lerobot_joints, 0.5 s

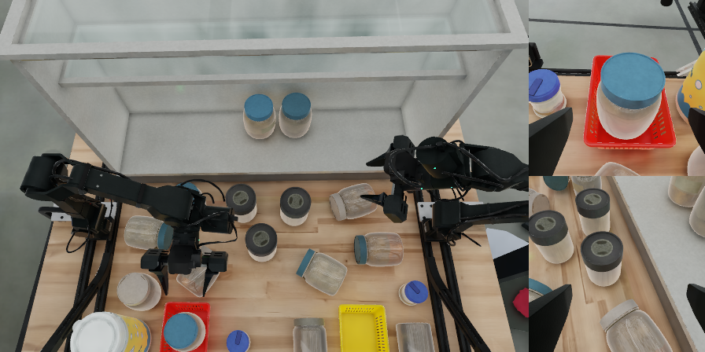R joints -10 39 49 -48 4 2, 52 -235 252, 20 76 -62, 97 -25 1, 79. L joints -6 96 63 -52 57 80, -179 181 157, -84 5 -55, 2 100 6, 79. Camera -300 -21 1051, 41 3 -91, 1 -100 -2
{"right_j1.pos": -9.8, "right_j2.pos": 39.4, "right_j3.pos": 48.7, "right_j4.pos": -48.3, "right_j5.pos": 4.1, "right_j6.pos": 2.5, "right_grip.pos": 99, "left_j1.pos": -6.2, "left_j2.pos": 96.1, "left_j3.pos": 62.8, "left_j4.pos": -51.5, "left_j5.pos": 57.1, "left_j6.pos": 79.8, "left_grip.pos": 100}

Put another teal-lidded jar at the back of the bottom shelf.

{"right_j1.pos": -4.8, "right_j2.pos": 36.1, "right_j3.pos": 50.2, "right_j4.pos": -53.2, "right_j5.pos": 4.5, "right_j6.pos": 3.5, "right_grip.pos": 100, "left_j1.pos": -13.4, "left_j2.pos": 109.9, "left_j3.pos": 69.8, "left_j4.pos": -54.0, "left_j5.pos": 61.1, "left_j6.pos": 95.3, "left_grip.pos": 100}
